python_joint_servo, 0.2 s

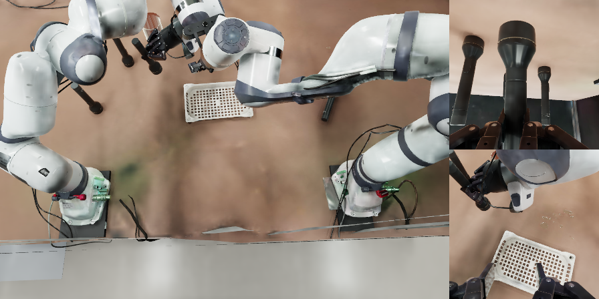R joints 23 -1 42 -119 -27 137 58, 310 28 339, 43 19 -88, 40 -92 0, 54. L joints -31 47 -21 -75 43 63 22, 470 281 188, -18 85 -49, -98 -22 -2, 22. Camera -232 -19 1112, 31 0 -95, -3 -100 -1
right.servo_j([0.405, -0.011, 0.736, -2.075, -0.476, 2.390, 1.018])
right.gripper.move(0.054)
left.servo_j([-0.538, 0.824, -0.370, -1.307, 0.743, 1.101, 0.391])
left.gripper.move(0.022)

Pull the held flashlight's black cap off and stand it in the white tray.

right.servo_j([0.432, 0.062, 0.755, -2.025, -0.584, 2.385, 1.106])
left.servo_j([-0.518, 0.914, -0.358, -1.112, 0.561, 0.997, 0.257])
left.gripper.move(0.000)
